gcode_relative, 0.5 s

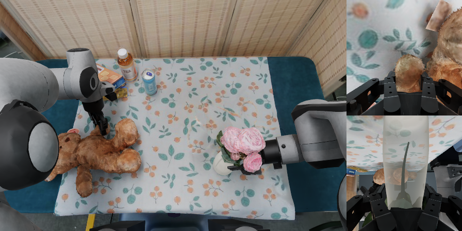R 296 -194 143, -4 92 -39, -100 -3 3, 61. L 438 301 65, -51 1 -86, -63 -68 37, 35. Camera 142 -10 880, 40 1 -92, -1 -100 -2

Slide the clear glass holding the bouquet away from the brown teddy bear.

T1 G91 G1 X-0.7 Y-5.5 Z-10.9 A0.1 B0.0 C0.2 S21.0
T2 G91 G1 X0.4 Y-0.1 Z-14.3 A0.0 B0.0 C0.0 S0.1
